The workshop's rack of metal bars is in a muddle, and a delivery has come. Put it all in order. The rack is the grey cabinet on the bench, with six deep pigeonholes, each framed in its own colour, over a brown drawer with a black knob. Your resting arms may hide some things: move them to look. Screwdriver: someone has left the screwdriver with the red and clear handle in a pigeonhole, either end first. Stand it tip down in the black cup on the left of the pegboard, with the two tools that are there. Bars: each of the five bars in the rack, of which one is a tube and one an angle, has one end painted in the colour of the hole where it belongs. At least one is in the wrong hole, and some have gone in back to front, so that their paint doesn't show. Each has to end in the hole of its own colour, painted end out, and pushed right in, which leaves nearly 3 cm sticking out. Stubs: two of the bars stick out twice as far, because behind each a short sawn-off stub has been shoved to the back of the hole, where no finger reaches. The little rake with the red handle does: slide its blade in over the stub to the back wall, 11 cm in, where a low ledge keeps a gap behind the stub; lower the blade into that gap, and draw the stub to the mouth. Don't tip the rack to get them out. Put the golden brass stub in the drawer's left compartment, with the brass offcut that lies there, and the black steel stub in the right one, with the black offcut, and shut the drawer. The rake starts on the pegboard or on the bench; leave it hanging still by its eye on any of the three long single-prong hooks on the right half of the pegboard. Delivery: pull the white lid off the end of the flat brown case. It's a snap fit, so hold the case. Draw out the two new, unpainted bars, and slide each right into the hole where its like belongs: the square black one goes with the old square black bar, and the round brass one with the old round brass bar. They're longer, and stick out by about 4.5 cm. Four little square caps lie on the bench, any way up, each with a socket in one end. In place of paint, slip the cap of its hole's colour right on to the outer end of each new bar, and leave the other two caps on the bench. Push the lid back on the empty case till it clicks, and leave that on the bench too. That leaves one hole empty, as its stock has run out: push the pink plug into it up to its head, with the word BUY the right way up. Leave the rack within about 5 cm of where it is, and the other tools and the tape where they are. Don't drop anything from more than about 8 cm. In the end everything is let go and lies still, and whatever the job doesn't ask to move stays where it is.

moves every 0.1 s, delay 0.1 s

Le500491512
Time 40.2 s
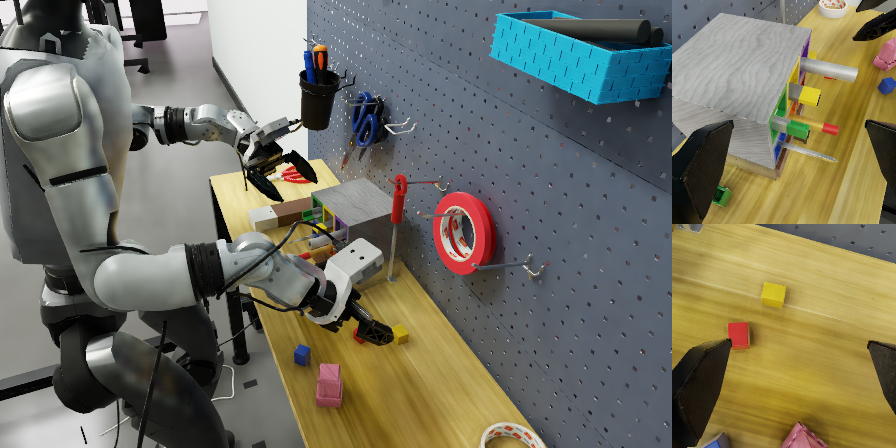C533 R514629383563569536556491418082e444588357 L485611443571539441435502424082e409587468

Le500482524
Le503475530
L501499496497500500500e507473527
L500499496497499500500e510471525
L500500497497499500500e509478517
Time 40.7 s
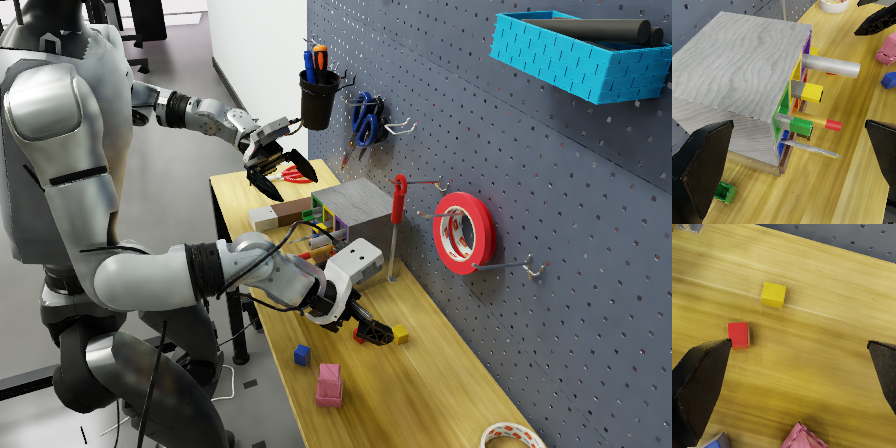C533 R514629383563569536556491418082e444588357 L485611444570541442434505425082e410580476

L500500498497499501500
hold
L502499503
L502498504
L503498504
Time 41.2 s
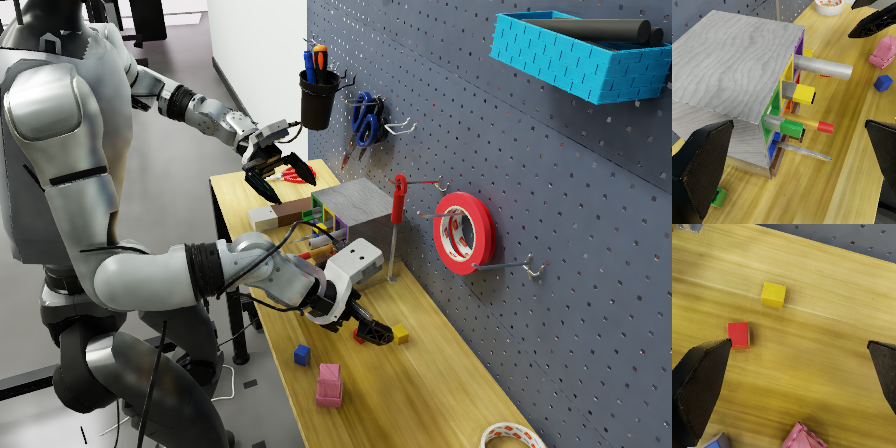C533 R514629383563569536556491418082e445587356 L484611443569540440434502425082e412576480

L503498504
L503498504
L503498504
L503498504
L503497504
L503497503
L503497503
L503497503
Re504492488 L503498503
Re509483477 L503498504
R499500503e513475472 L502498503
R498501508503500501500e516473477 L502498503
R497502507503500501500e518471481 L502498503
R497503505503501502500 L502498503
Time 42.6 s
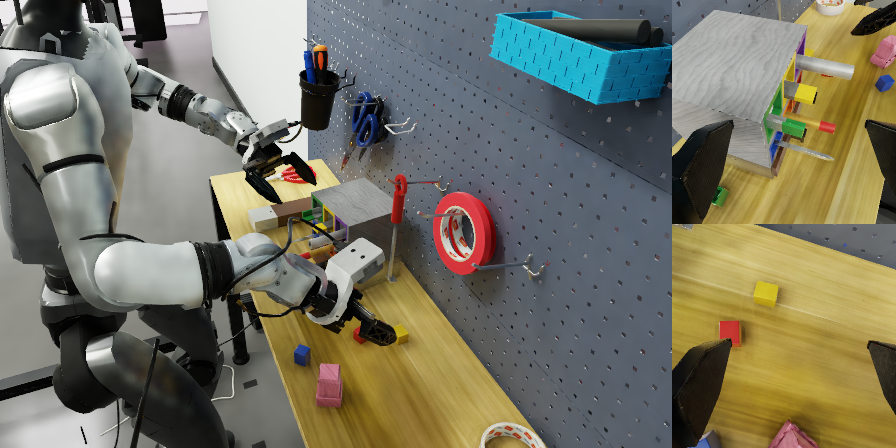C533 R514628382564569534557487419082e448580348 L484611443570540441434502425082e412575480

R497503502503502502500 L502498503
R499502500502502501500 L502498503
R503498498 L502498503
R504498497 L502498503
R504498496 L501499502
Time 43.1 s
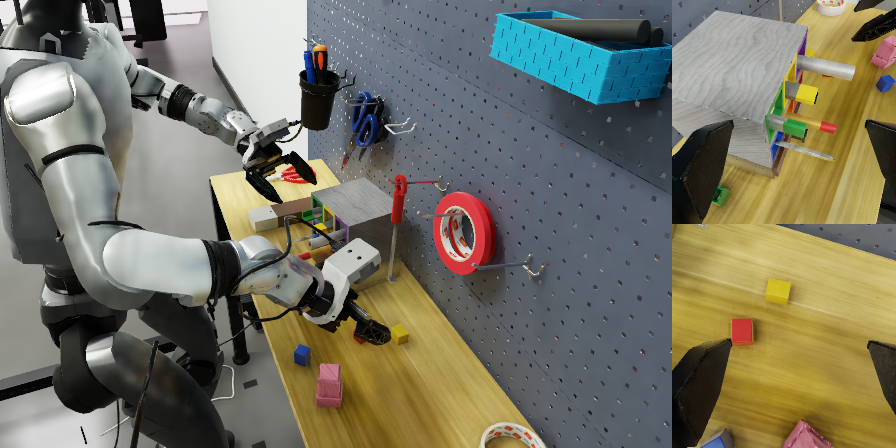C533 R513629383562570536558490419082e451576346 L485611443570540441435503424082e412575480

R504497497
R504497498
R504497498
R504497497
R504497498
R504497497
R504497497
R490497504503501504488 L497500513
R476497510506501509488 L494500526
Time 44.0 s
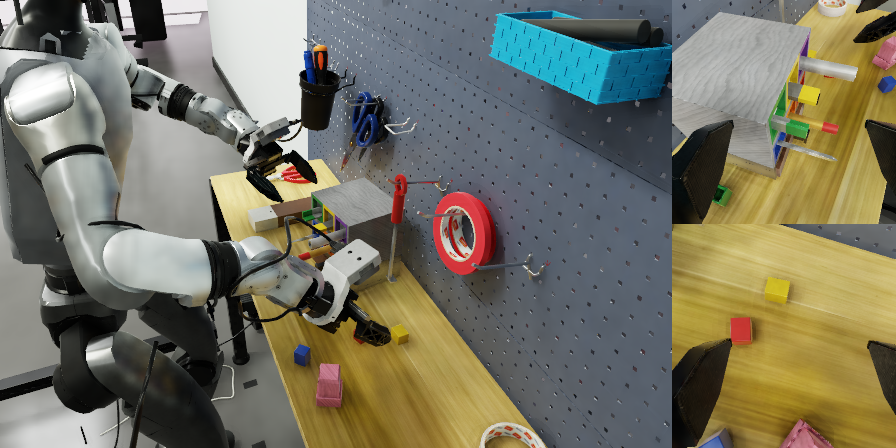C533 R512629383562570536558491419077e450576346 L485611444570540441435503424082e412575480

R475496511506501510493 L494500525
R480494518506501509487 L495499523
R483494526506501510488 L494499524
R482496530506502511493 L493500527
R482496532506501511488 L496500517
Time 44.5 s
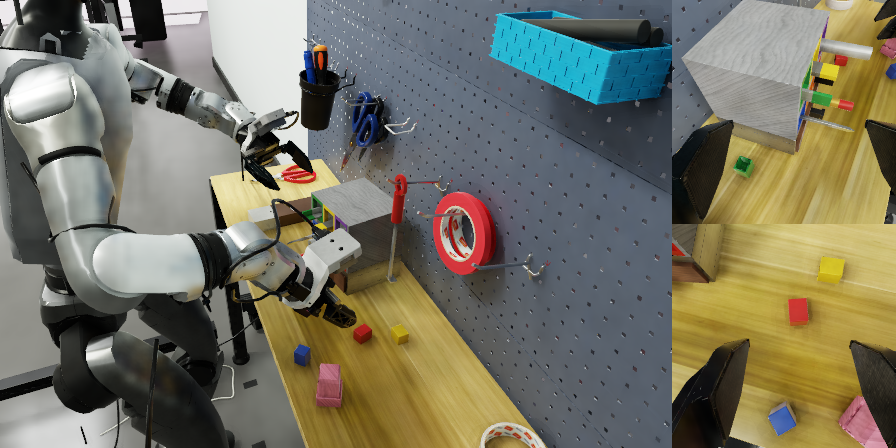C533 R501629393549576542558508419060e449577346 L482611456570540441435503424082e410573481

R482495533506501511488 L498500508
R482495533506501511493 L499500502
R482495533506501511487
R481496533506501511488
R482496533506501511493
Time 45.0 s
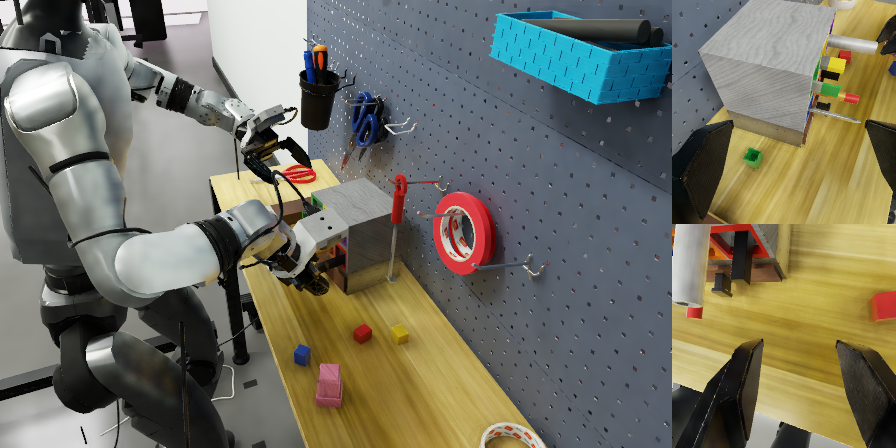C533 R492628409537579549555524420038e451581353 L482610458571540441435503424082e410572482

R482496534506501511489
R483497533506501511489
R484498530506500511494
R489499519504500508500
R492501517503500507500
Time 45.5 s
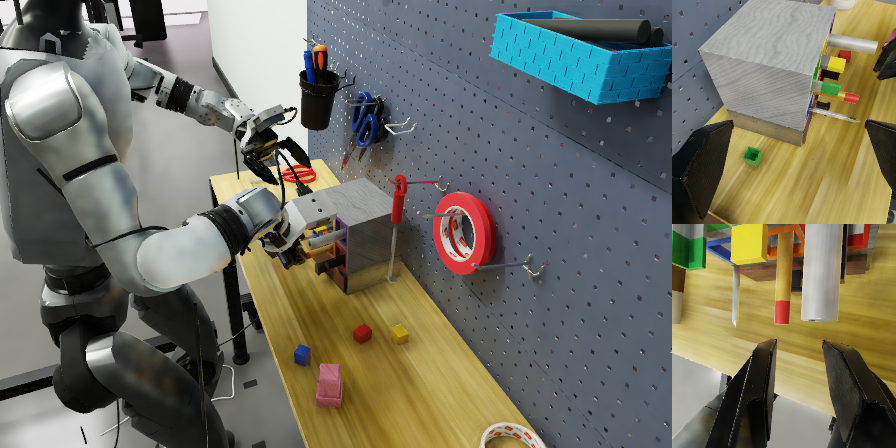C533 R484627423525579555550539422027e452585361 L482610458571540441435503424082e410572482

R493502517502500506500
R494503518502500506500
R495503514502500505500
R496502512502500504500
R497500511503500503500
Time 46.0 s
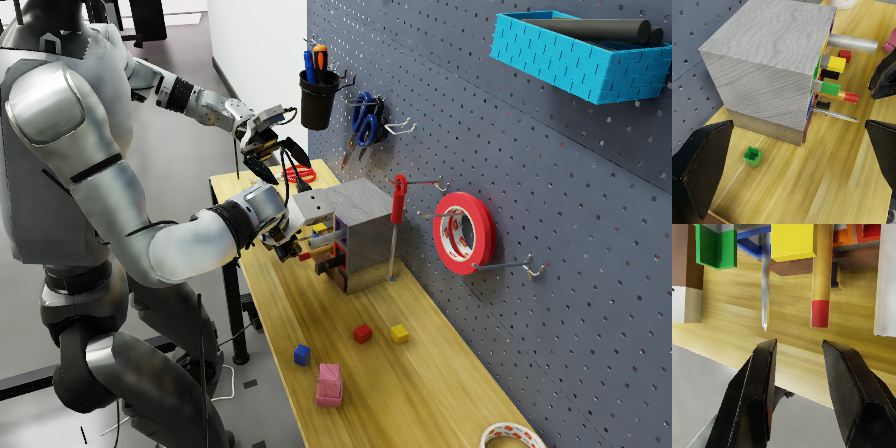C533 R482629429519580557547543423027e453586366 L482610458571540441435503424082e410572482

R497499511503500503500
R498500510503501503500
R498500510502500503500
R498499510502500503500
R499499507
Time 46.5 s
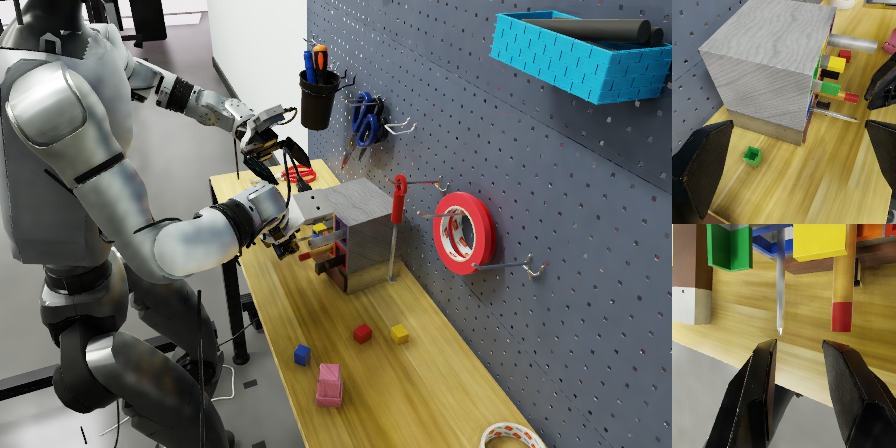C533 R481629432517579559545547424027e453587368 L482610458571540441435503424082e410572482

R499498504
R499497504
R499497504
R500497504
R500497504
R499497504
R499497503
R500497503
R499497504
R499497504
R499497504
R499497504
R499497504
R499497503
R499497503
R499497503
R500497503
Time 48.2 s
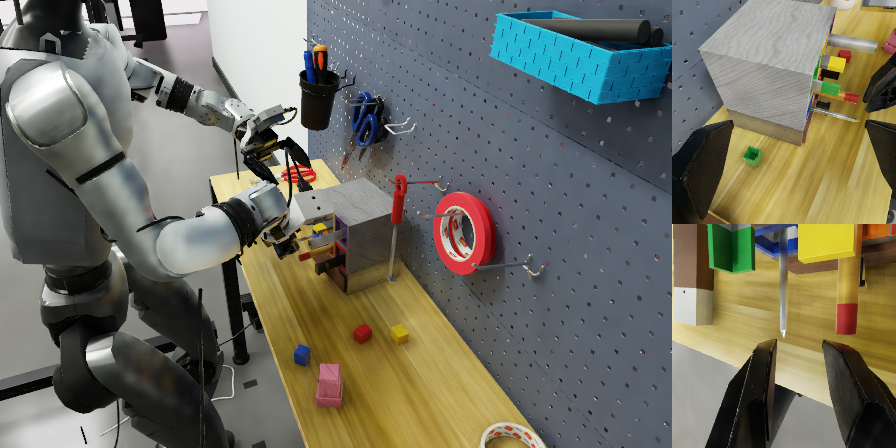C533 R480630432516579559545547424027e453587369 L482610458571540441435503424082e410572482

R500497503
R500498502
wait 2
R499503508502502499500
R499506514503505497500
R501513515502504497500
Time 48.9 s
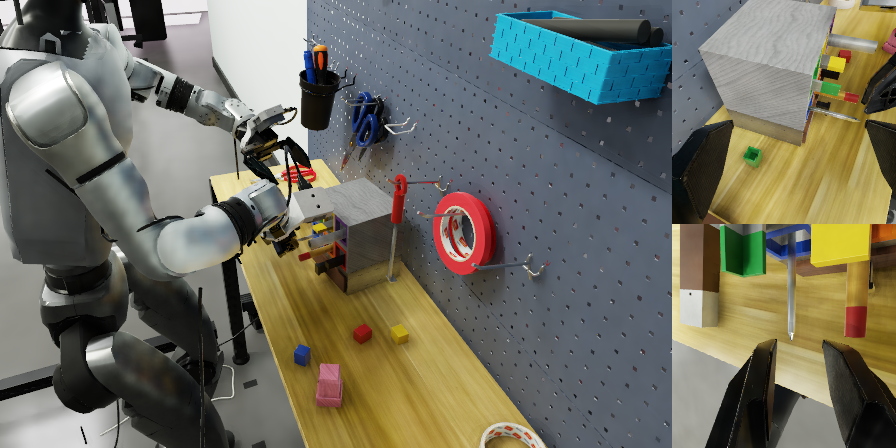C533 R480629436517577561543550425027e453587370 L482610458571540441435503424082e410572482

R504518512500503498500
R504517508
R504512506
R503507502499500499494
R501503501499500500494
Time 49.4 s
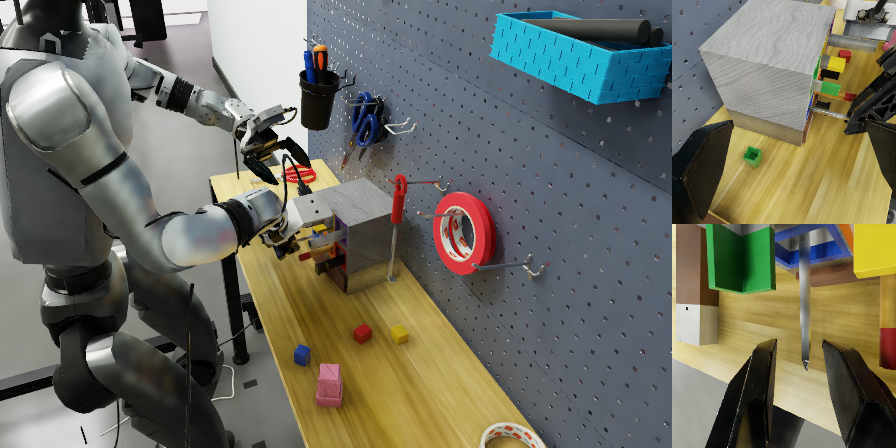C533 R481635440520577561542550424025e452588374 L482610458571540441435503424082e410572482

hold
hold
hold
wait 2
R500500499
R500500499500499500479
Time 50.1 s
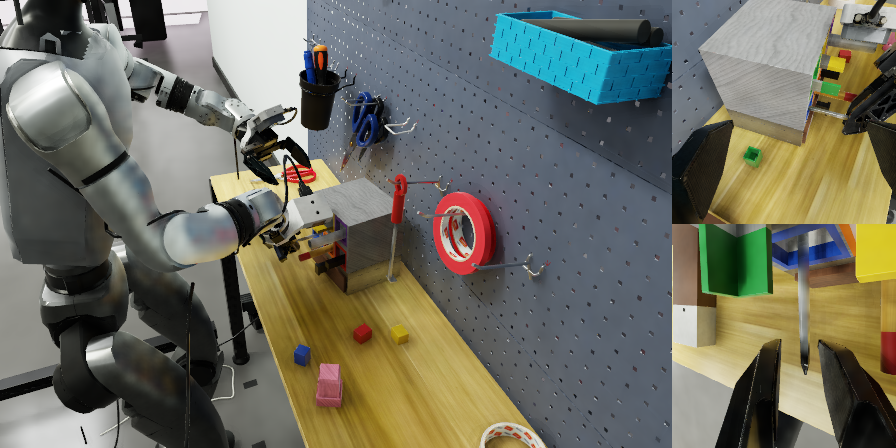C533 R481635440520577560542549424022e452588375 L482610458571540441435503424082e410572482

R500500500500499500479
R501500500500500499491
hold
hold
hold
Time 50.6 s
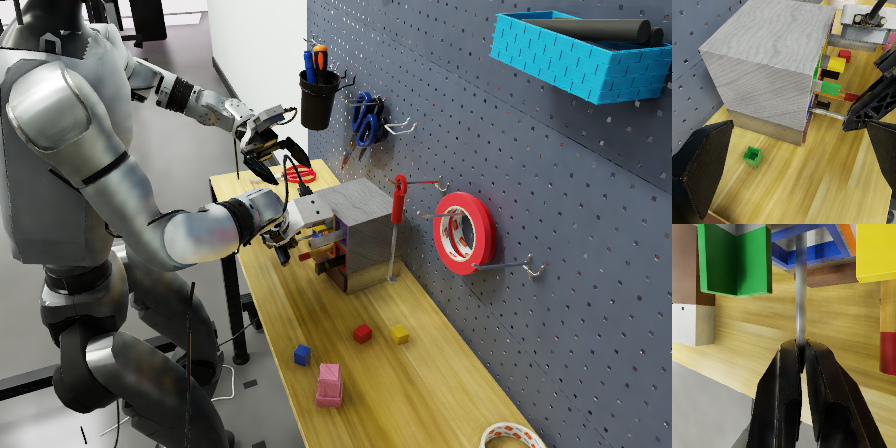C533 R481635440520577560542549424005e452588374 L482610458571540441435503424082e410572482

R494498493500498501496
R487496487499495503496
R475496482499495503496
R466496481500496503496
R472497487501498502496
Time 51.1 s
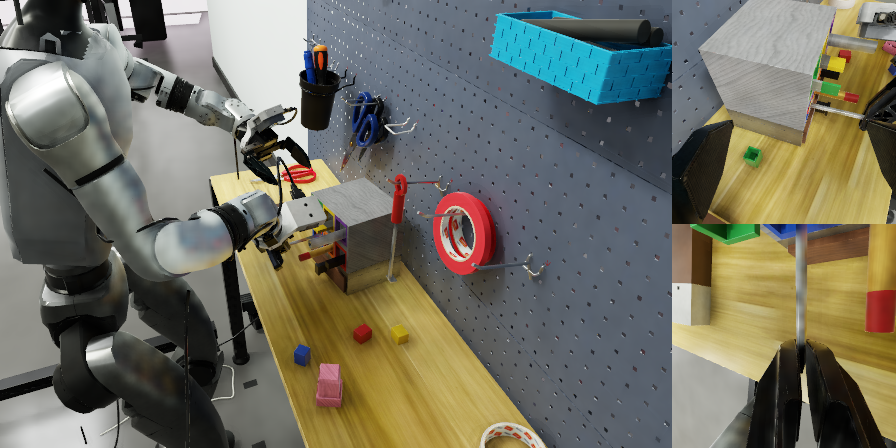C533 R474635434516579560544548425005e449589369 L482610458571540441435503424082e408571482

R473497487 L493491498496493502495
R470498484 L487482496493486505495
R476497489 L490482493493489504500
R475497490 L499484490492488503495
R471498486501498499496 L501489493492484504495
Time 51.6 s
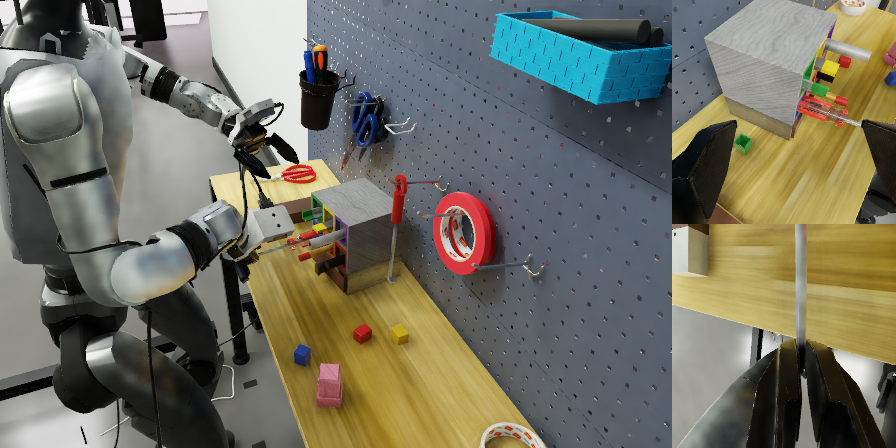C533 R463634428515579560545549425005e439590360 L478606457576541449447494416076e403567483

R465498486504495494496 L499493492490481507493
R467497491508492488496 L501493492490480507495
R475495499511489485496 L502495492490480507493
R482494502511488483496 L501496492490480507495
R494494506511487483496 L501497492490481508494
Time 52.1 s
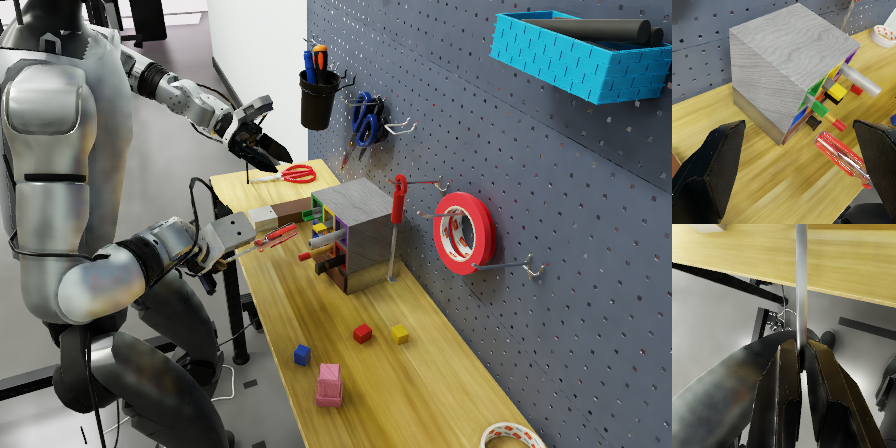C533 R452634423519570569560547435005e431588352 L478604455584544469476478405065e400566483

R501495507511488484496 L500497491489481508500
R512496508510488484496 L500498491489481508493
R518496509510488484496 L501497491490480507495
R523496510510488484496 L500497492490481508493
R524497509509488484496 L498499491490481508495
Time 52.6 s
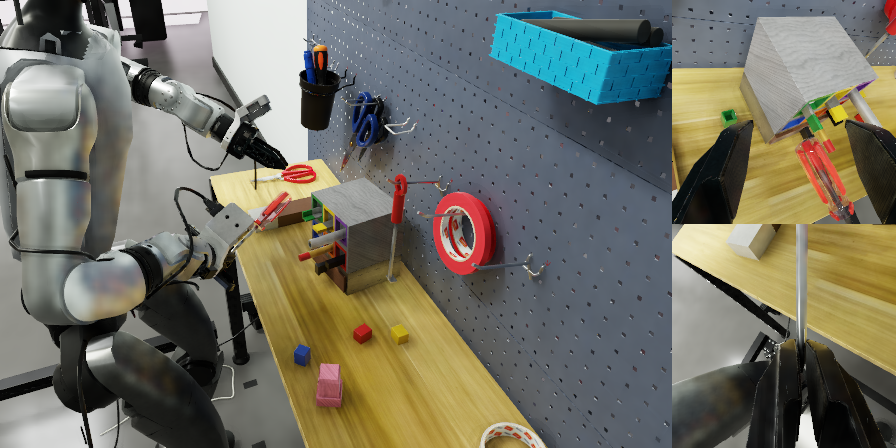C533 R458631427521553582581538455005e433587351 L480603453586550489509464407055e400571481

R515499505506492490496 L498500492493488506500
R513499505505493491496 L499500492494489505500
R513499505506493492496 L499500494494489505500
R516498506506493491496 L499499492493489504500
R509500502504496494496 L498499494496494503500
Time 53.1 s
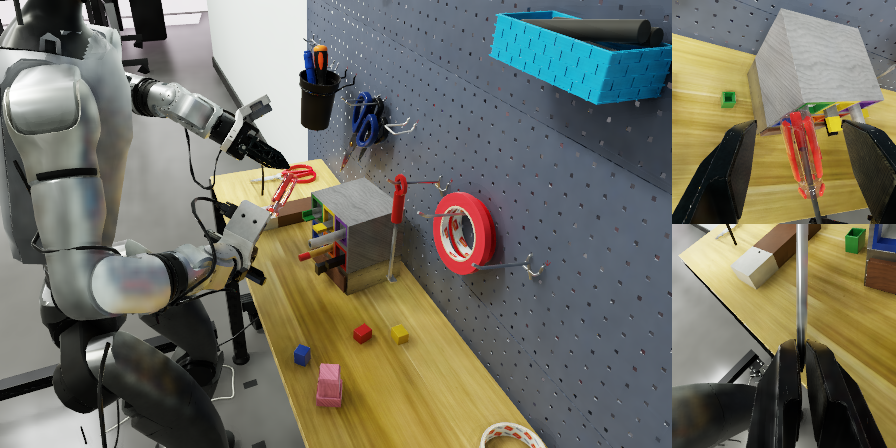C533 R466630430518541590591528469005e439588354 L480603451582557501531457415052e403577477

R508500501503497495496 L499499494497495502492
R508499502503497495496 L499499495497495502492
R510499502503497495496 L500499494496494502495
R509499501503497495496 L499499494496495502500
R509499501502498495496 L500499494496496502500
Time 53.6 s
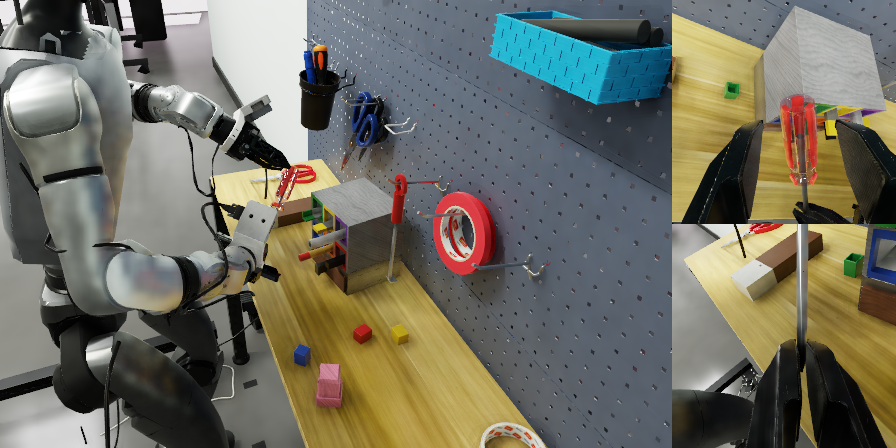C533 R469629431516536592594523475005e441589356 L480603451580560507540455421044e404581475

R509498501502498495496 L499499494497496502500
R509498501503498496496 L500498494497496502500
R506499500502498497496 L499499494498498501500
R503500499 L499499495
L499499495
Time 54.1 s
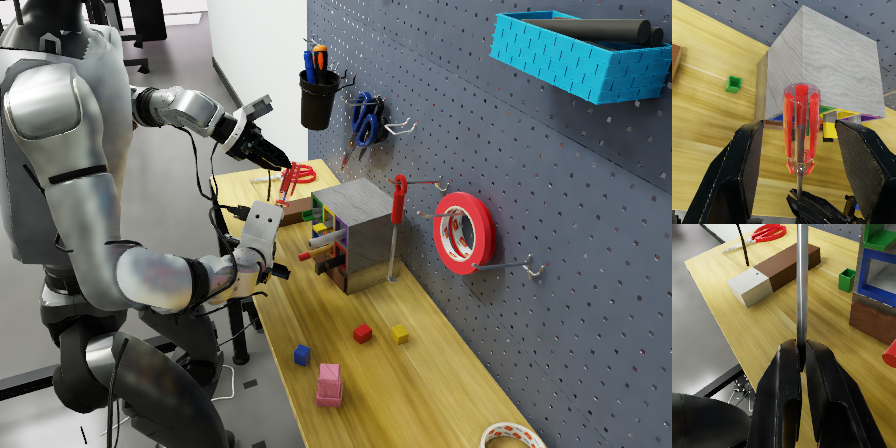C533 R472629432515532594596518479005e443589358 L480602451578562509546454424044e406583474

L499499495
L500499495
L500499495
L500499495
L499500495
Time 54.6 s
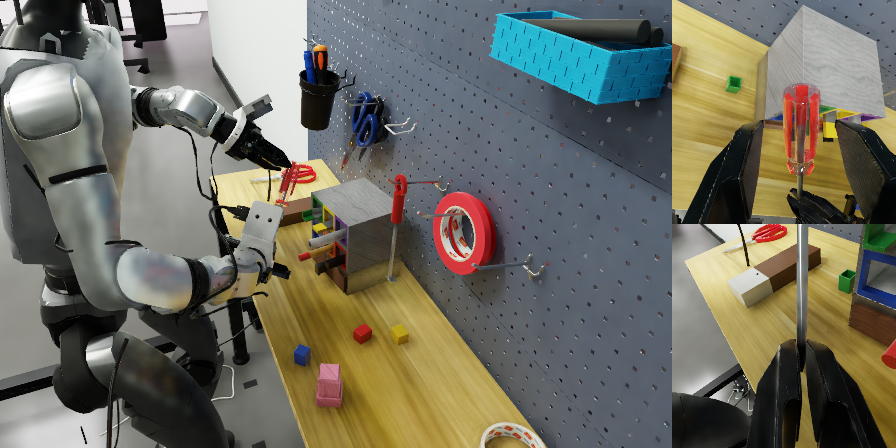C533 R472629432515532594596518479005e443589358 L480602451578562510546454424044e406583473

L499500495
L500499497
L500499497
L500499497
L500499497
L500499497
L500499497
L500499497
L500499497
L500499497
L500499497
L505503497
L509506498
L510509499
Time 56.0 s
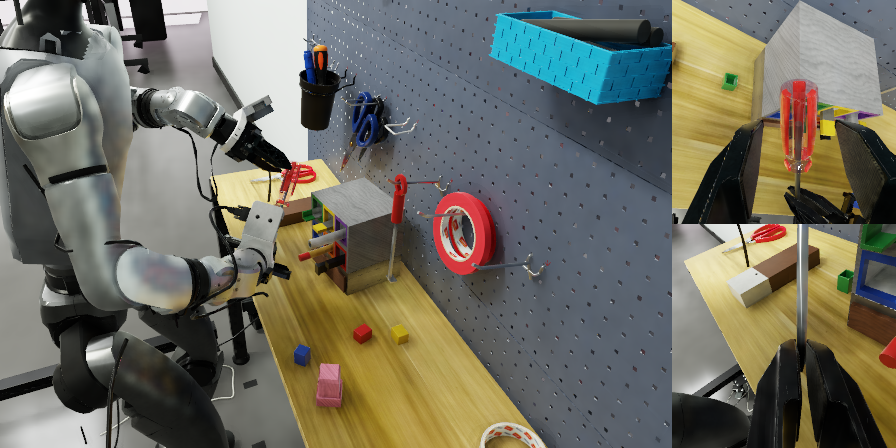C533 R472629432515532594596518479005e443589358 L481603449578562508546453425044e407583473

L508508500
L507507500
L507506500
L507506500
L506504499
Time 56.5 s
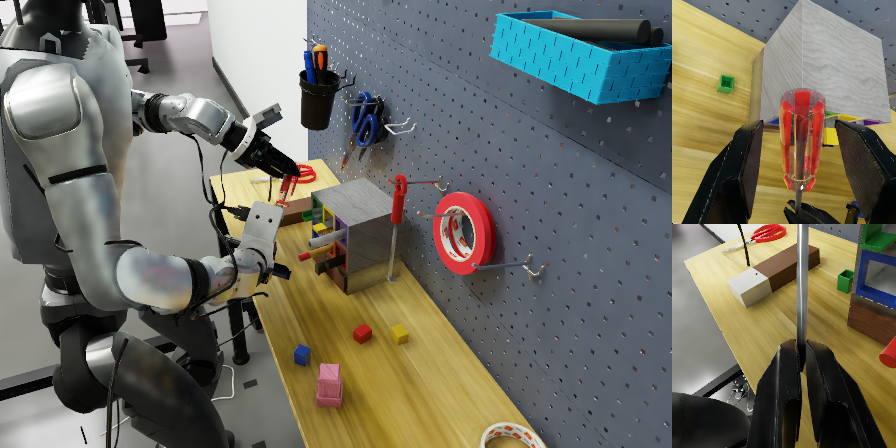C533 R472629432515532594596518479005e443589358 L484606450577563508546453425044e409584472

L505503499
L504502499
L503501499501500499468
L502500499501500499468
L501499499501501499481
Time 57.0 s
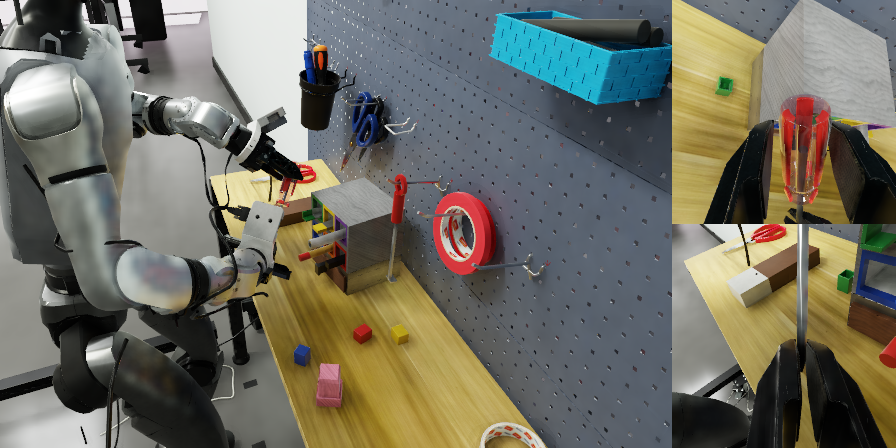C533 R472629432515532594596518479005e443589358 L485608449577563508546453425025e410585471

L501499500501501499488
L501499500501501499488
L501499500501500499488
hold
hold
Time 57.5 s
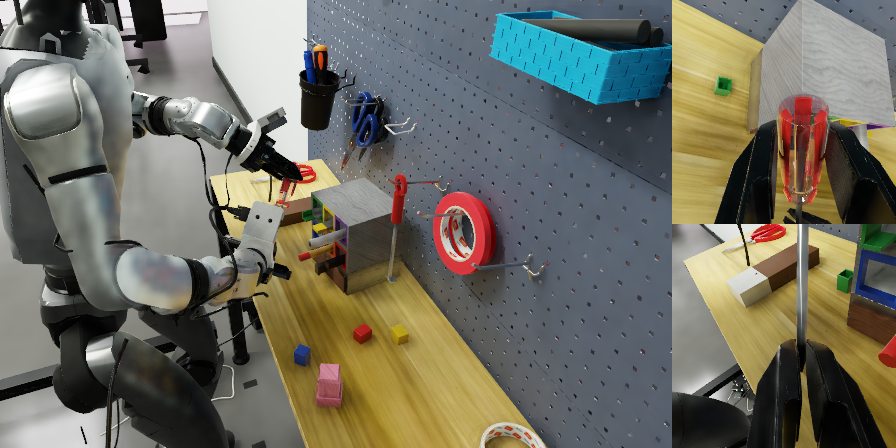C533 R472629432515532594596518479005e443589358 L485608449578562508546453425025e410585471

hold
hold
R500500500500500500518
R500500500500500500518
R500500500500500500513
hold
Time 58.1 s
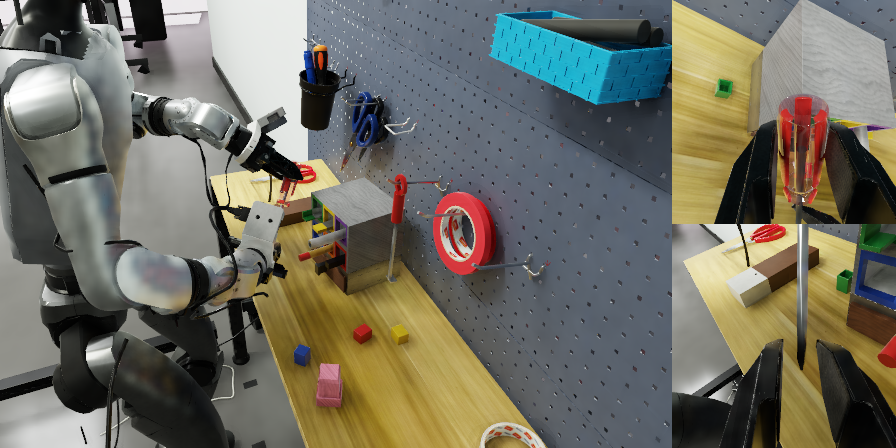C533 R472629432515532594596518479021e442588357 L485608450578562509546453424025e410585471

hold
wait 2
R498496486
R495491472
R495489475
R498489490 L497494514506498497490
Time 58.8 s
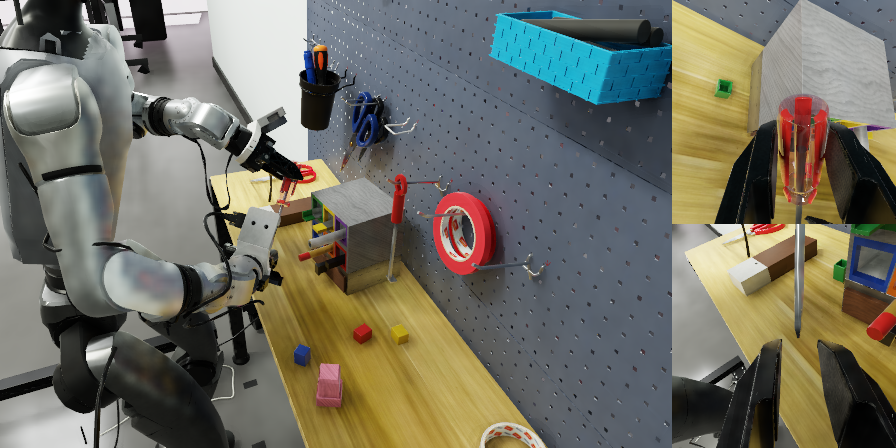C533 R471628424515534593596517479021e441587353 L486607450578562509546453424025e410585472

R501494499 L494487528513495493490
R501498499 L495487526512495493490
L499477522512494492490
L501469521514493491490
L500475517512494493490
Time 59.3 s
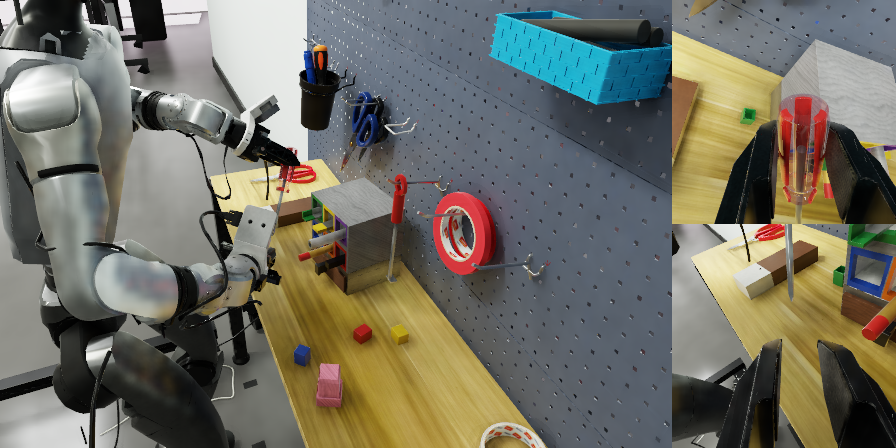C533 R470626424514532594596517479021e441586351 L484601459582552524547463420025e408583474

L501472516513494493490
L502467517515493492490
L502470514513495493490
L501469514513494493490
L500466517515493493490
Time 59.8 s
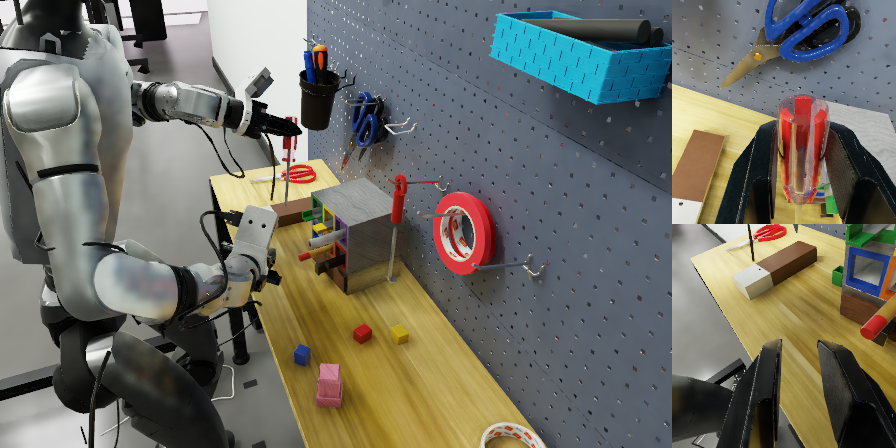C533 R471626424515532594596517479021e441586351 L485589464584538538550474417025e410580476

L501470514513494493490
L500470515513493493490
L501466516515492493490
L500470514513494494490
L500470515513494493490
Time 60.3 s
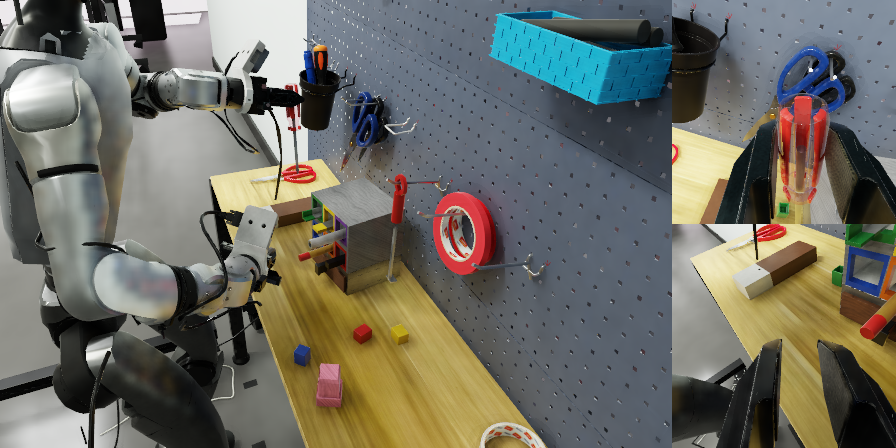C533 R471626424515532594596517479021e441586351 L486574469584519551554485417025e414578478

L500466517515493492490
L501469515513493493490
L500469515513493493490e508497501
L500466517515492493490e507497501
L500469515513493493490
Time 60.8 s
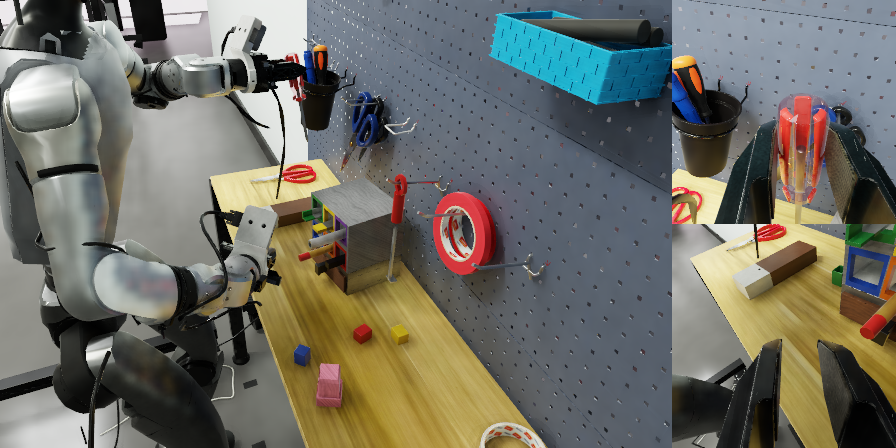C533 R471626424515532594596517479021e441586351 L487562474581501559559495420025e418574480

L500468516514492493490
L500465519515491492490
L500470517513492493490
L499474519513492493490
L498473523516492492490e495499502
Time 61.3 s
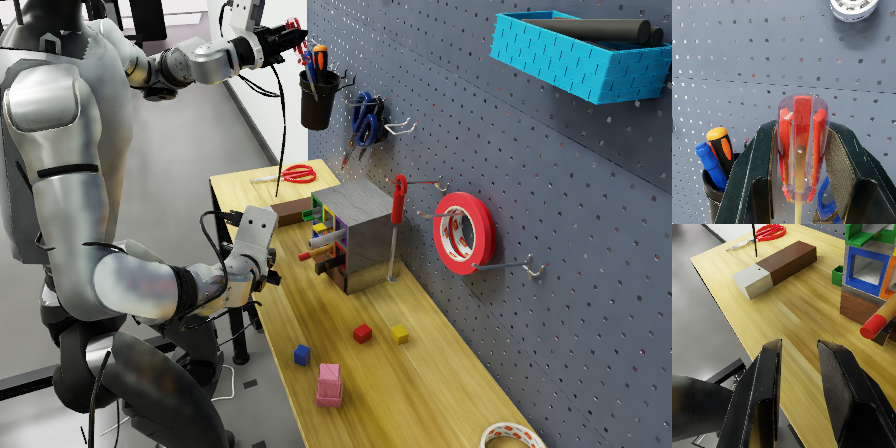C533 R471626424515532594596517479021e441586351 L487549480575481564565504424025e419572481

L494481533519490489490e482503501
L491495540520489489490
L497507535510492496490
L505510527499496504490
L511517523490499510490
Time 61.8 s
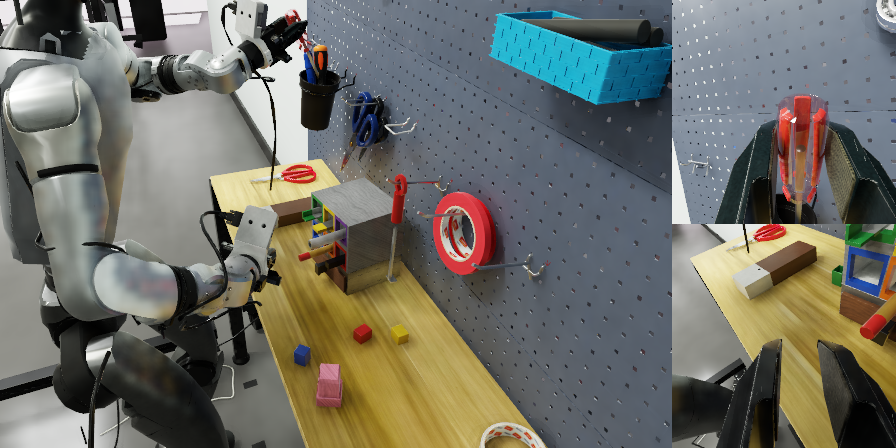C533 R471626424515532594596517479021e441586351 L487549492567465566573513433025e414572482

L513525524486499514490
L513528525486498514490
L513526524487498513490
L508518518491498509490
L506515515493498507490
